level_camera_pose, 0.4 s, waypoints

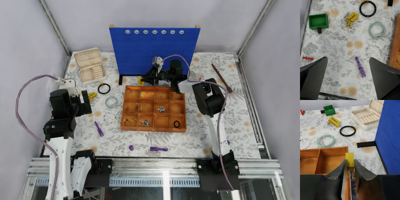R -36 861 631, -100 2 8, 8 5 100, 14. L -319 752 404, -14 58 80, 99 2 16, 80. Camera 981, 0 87 50, 100 0 0
R491715408400502508508505600014 L420688351486558580599502516080

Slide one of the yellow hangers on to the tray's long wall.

R490714407400501508508502600000 L420688351486558580599502516079
